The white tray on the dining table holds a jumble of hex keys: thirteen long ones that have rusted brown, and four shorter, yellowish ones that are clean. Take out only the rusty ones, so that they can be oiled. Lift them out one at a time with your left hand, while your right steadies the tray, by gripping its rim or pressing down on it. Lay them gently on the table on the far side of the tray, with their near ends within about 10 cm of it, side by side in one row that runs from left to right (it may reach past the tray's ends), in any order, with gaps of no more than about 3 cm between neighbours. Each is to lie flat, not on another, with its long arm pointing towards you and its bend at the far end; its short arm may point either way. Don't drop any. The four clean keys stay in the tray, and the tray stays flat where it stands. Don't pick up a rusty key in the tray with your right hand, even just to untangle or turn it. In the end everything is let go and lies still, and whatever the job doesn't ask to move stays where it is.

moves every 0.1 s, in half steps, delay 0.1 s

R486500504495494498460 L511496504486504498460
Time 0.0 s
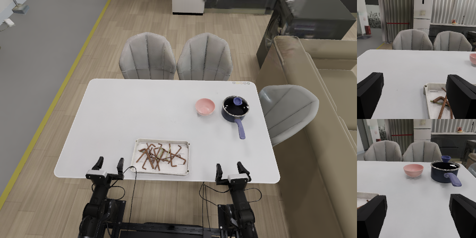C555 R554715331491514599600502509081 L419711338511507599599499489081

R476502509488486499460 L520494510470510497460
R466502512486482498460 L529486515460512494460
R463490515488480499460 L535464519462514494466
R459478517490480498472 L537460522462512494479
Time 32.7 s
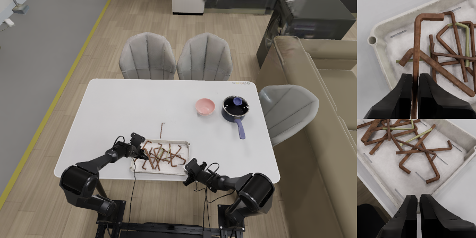C555 R507750336453572550573500569002 L444747360514593533587504451006

L501490506
L500492504
L499494503
hold
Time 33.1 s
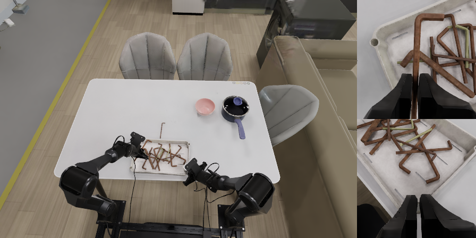C555 R507750336453572550573500569002 L444746361514593534587505452007

hold
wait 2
L520500524500496500495
L537498547497494499495
L536502545496494500495
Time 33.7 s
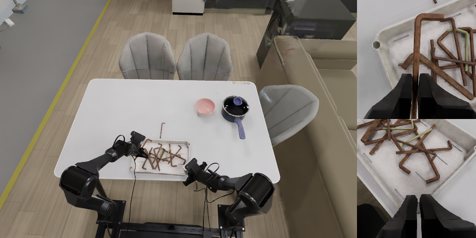C555 R507750336453572550573500569002 L445745363514593535588505453006

L544508546490490498495
L547510549486484498495
L552508555485482496495
L555506556485480496495
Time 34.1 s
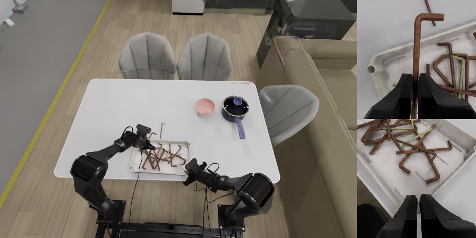C555 R507750336453572550573500569002 L452745373513594532591502459006

L555506556485480496495
L554504554483478497495
L554502554483478497495
L556500553483476497495
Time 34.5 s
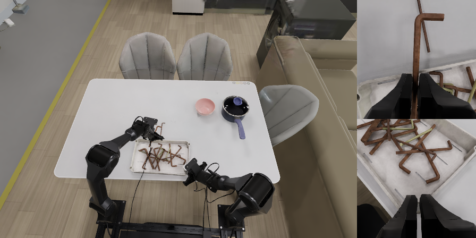C555 R507750336453572550573500569002 L461747384511596526596497470006

L555498552485478496494
L557496551485478496495
L556494549486480498495
L551492542488480497495
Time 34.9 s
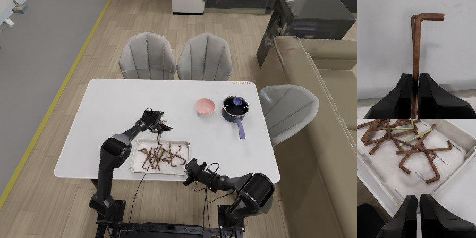C555 R507750336453572550573500569002 L469749396508598520598495483006

L533488518490488498495
L524494509493492499495
L522498505495496498495
L523500507
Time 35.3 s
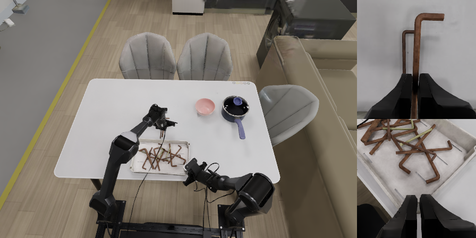C555 R507750336453572550573500569002 L474753402506599516599495491006

L521498503498498496495
L518488500
L514484496
L510482493
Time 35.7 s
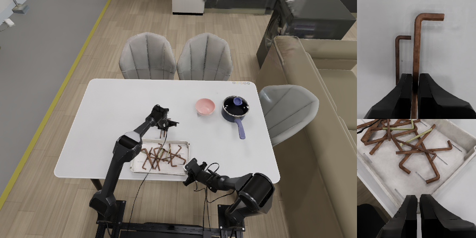C555 R507750336453572550573500569002 L476758404506599514600495493006

L509484491
L509486491
L509490491
L509488491
